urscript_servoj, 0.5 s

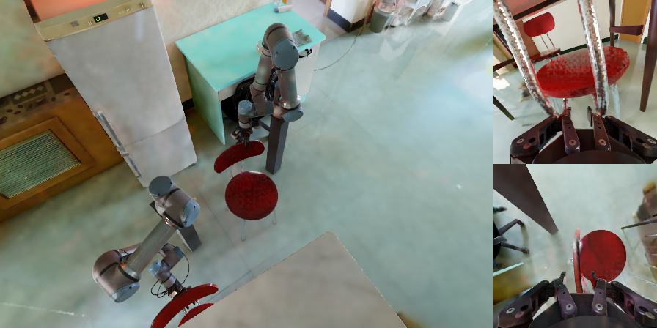R joints -214 -78 157 -169 -83 3, 12 -136 -57, -10 8 -99, -79 60 13, 56. L joints 184 14 114 -224 -36 117, -367 713 -380, -81 0 -59, 19 94 -27, 38. Camera -712 618 1455, 35 -37 -86, -72 -69 0
servoj([-3.7387, -1.3555, 2.7372, -2.9561, -1.4413, 0.0596]) # right
rq_move(91) # right
servoj([3.2136, 0.2357, 1.9889, -3.9032, -0.6215, 2.0420]) # left
rq_move(146) # left

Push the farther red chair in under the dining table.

servoj([-3.7402, -1.3454, 2.7399, -2.9669, -1.4413, 0.0581]) # right
servoj([3.3470, 0.2316, 1.9076, -4.0097, -0.6538, 2.2813]) # left
rq_move(145) # left
